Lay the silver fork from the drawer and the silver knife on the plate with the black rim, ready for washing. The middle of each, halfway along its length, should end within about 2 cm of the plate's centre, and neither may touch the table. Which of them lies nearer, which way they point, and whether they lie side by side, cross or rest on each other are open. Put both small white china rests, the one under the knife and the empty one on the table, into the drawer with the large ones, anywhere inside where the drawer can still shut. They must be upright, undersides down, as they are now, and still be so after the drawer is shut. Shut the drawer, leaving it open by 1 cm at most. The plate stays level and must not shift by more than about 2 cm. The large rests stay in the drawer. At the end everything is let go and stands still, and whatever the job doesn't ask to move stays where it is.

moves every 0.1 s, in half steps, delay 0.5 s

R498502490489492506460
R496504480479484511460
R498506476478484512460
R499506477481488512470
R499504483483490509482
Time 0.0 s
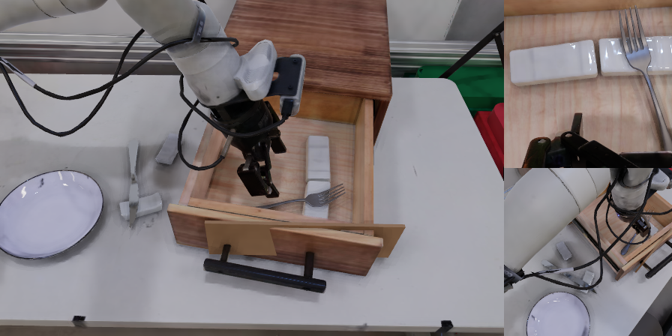C550 R512634355540592502483509402087e397561360

R501504487489492506492
R498504490492494506500
R497504489492494506500
R498502487489492506500
R500502489489492506500
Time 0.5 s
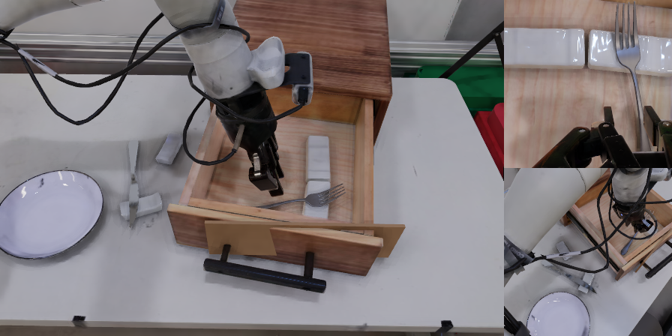C550 R511635351533594491495492400031e403560361

R501504490490494505500
R500504494494498503500
hold
hold
hold
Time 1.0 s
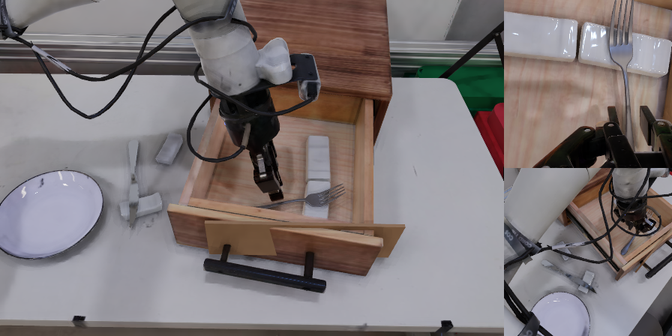C550 R511636348528595485503483401026e407560361

hold
R503514497500498497500
R504528496
R503532497
R503528500
R501518499
R501512499
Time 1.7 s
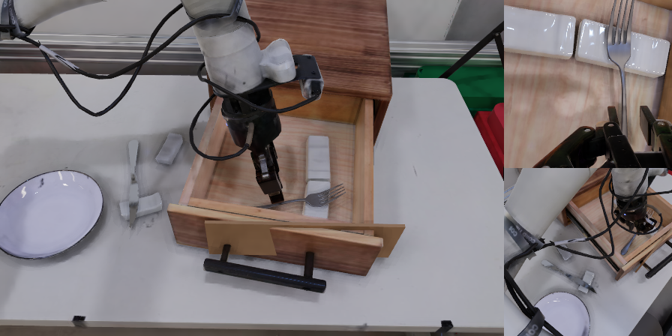C550 R511636347527594482505480402026e408560361

R500506500501500499474
R500502500501500499474
R499500501500500500486
R499500501500500500493
R500500500500500500493
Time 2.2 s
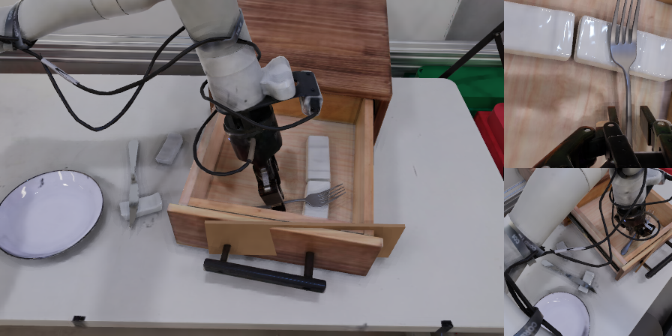C550 R512642346528594482505480402026e407564362

R500500500500500500493
R493466505
R488430508
R481400512
R472392512
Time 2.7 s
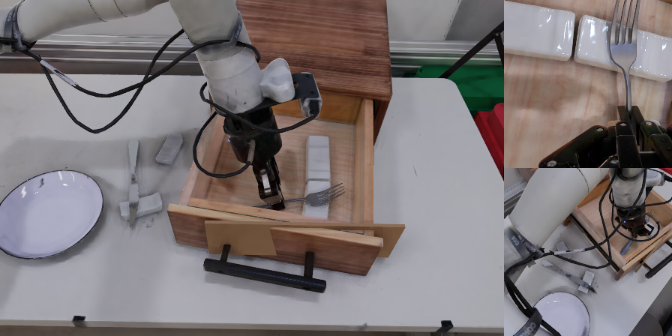C550 R512643346529594482505480402008e407563362

R466412510503512500493
R463434507503526503493
R460452502503532506493
R460458499505534507493
R456462498503536508493
R455462496503536508493
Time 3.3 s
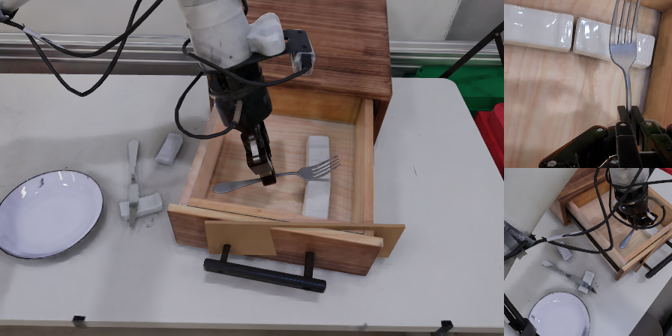C550 R506625348528594482503480402008e406555359

R457466496503532506493e506454479
R462468497503528506493e499448475
R477478501503514503493
R496490499
hold
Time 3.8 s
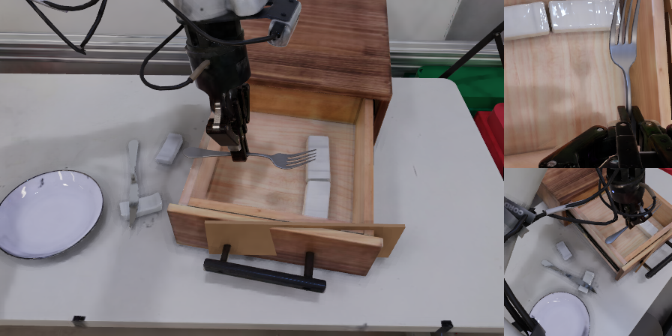C550 R495613349516596477474482405008e408549357

hold
hold
R493502505e496498499
R471506511503504503493e480498498
R441512522507508504493e457496496
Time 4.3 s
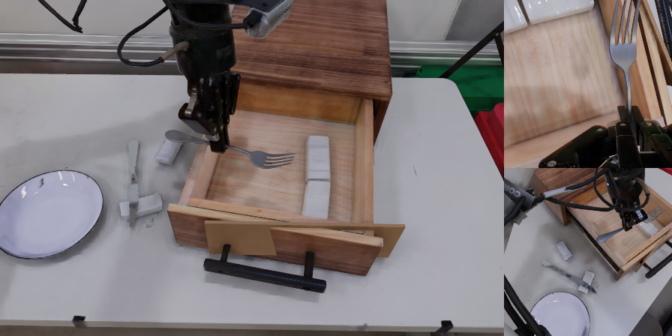C550 R489608348509597477460482410008e408543354

R412520531509512505493e432494491
R388526533509514505493e410496488
R371532531509516505493e396500483
R358536524507518507493e386504476
R349542516505518507493e383510471
R349546502502520507493e380516465
R352550489500520506493e382522462
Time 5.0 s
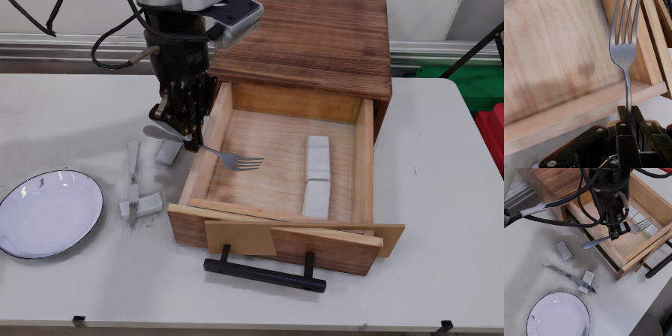C550 R475612352504598481452485413008e399542352

R363550480497520503493e388528459
R379548472494520503493e401530460
R398546466493518502493e416530464
R419540467494514500493e431528466
R442532474496510499493e448522474
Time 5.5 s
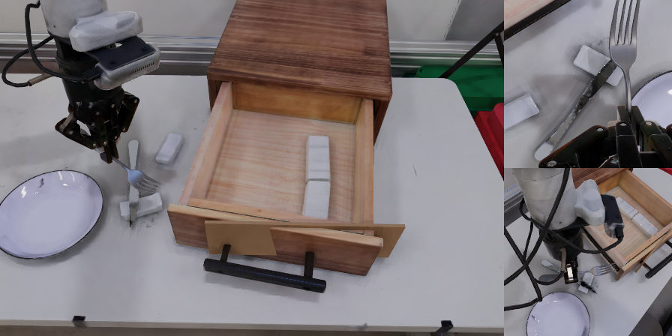C550 R439624355494599485436485424008e373544346

R468518484497506500493e470514483
R487506493e487506493
hold
hold
hold
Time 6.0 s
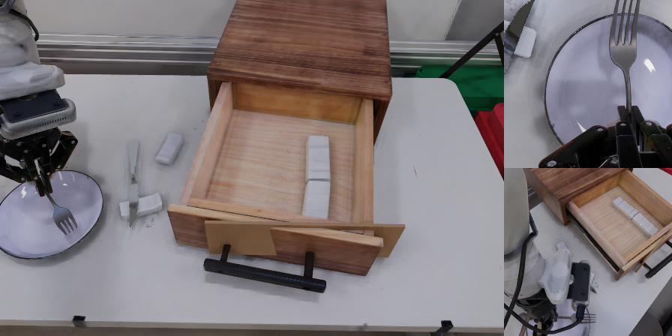C550 R413635347488598482424479438008e352550338

hold
R506512500
R513522501
R508524500
R500522497e498488493
R498522496e497486489
R499518499
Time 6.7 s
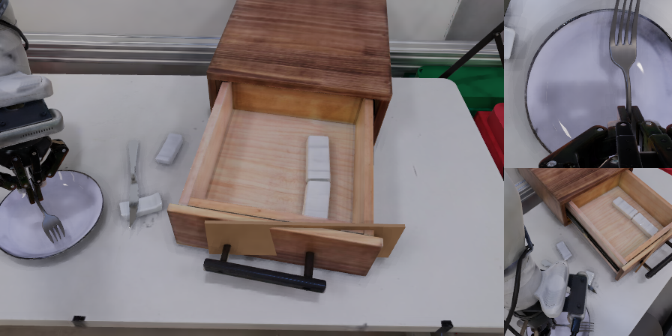C550 R410637346488598482423479439008e349551336

R500512500
R499510499
R500506497500500500514
R501502499500500500514e498490493
R500500500499500499511e500490494
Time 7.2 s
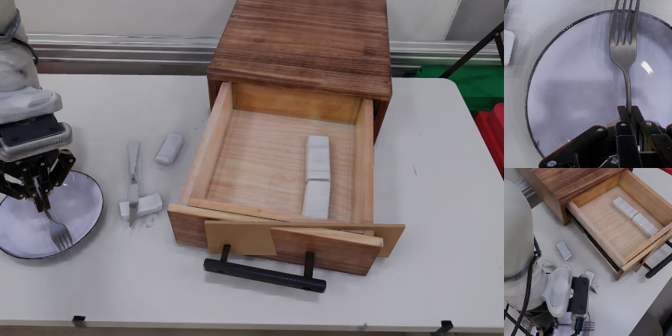C550 R411643345488598481423479439008e350551336

hold
hold
hold
hold
R509478508501502499500
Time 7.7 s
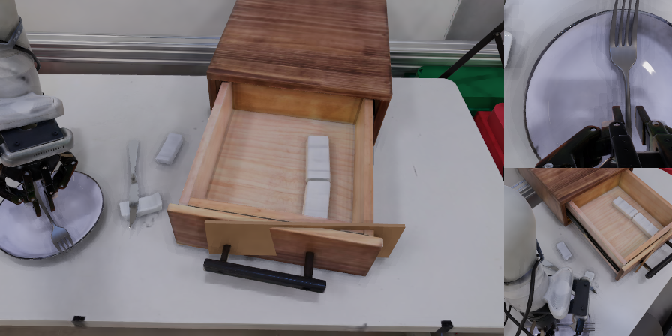C550 R411644345488598481423479439019e349550336

R516454515503506497500
R529444527504516493508
R537446534505526488508
R540454537505526488505e522466496
R538462535505522491500e524464495
R524478522504512496500
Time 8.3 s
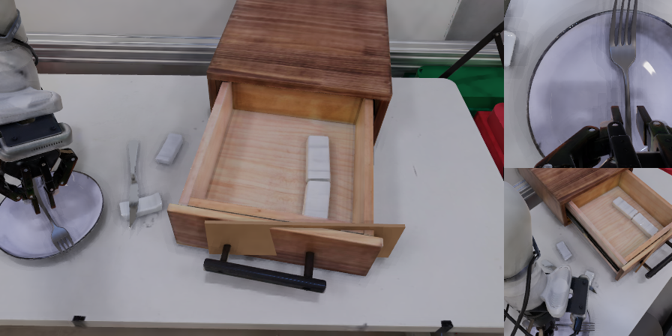C550 R412641346489598481422480440020e350549335

R509492505
hold
hold
R510504509501504499500e506500505
R535518533501510496500e523504519
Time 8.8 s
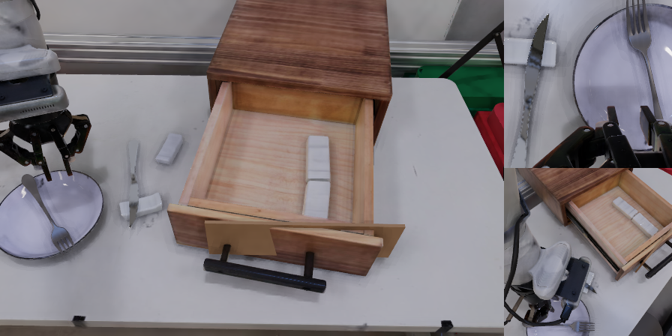C550 R420630354494599487411489456027e355543335

R563536558502518491500e545510536
R581552572504524490500e560516547
R586558571505526491500e564522551
R575556561503524494500e561524546
R550540538501516496500e542518531
R520520513e518508513
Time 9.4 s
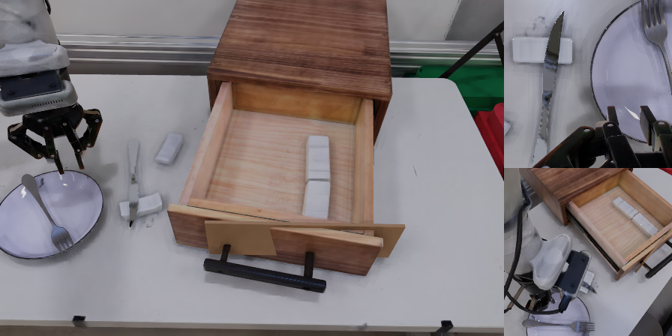C550 R426632359497599489408493462027e358543337

R504506501
hold
hold
hold
R500532500
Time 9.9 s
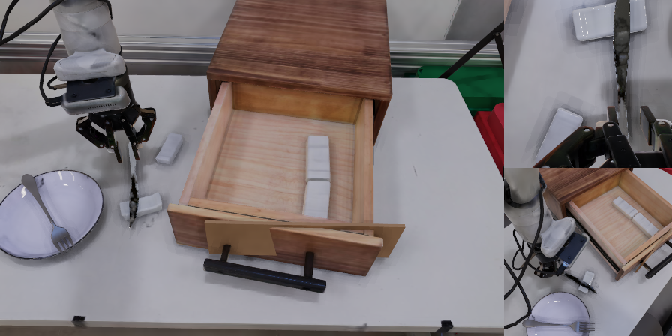C550 R442643374502600492402500479027e370547347

R499560499500498500500
R496548496
R497522497
R500510500
R499506499499500501473
R499504499499500501473
R500502500500500500485
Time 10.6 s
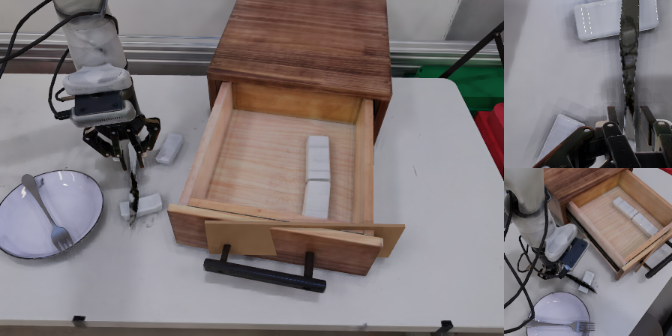C550 R443650374502600492402500479027e370549348

R500500500500500500491
R500500500500500500491
R500500500500500500491
R493476493500506500491
R487450488500510500491
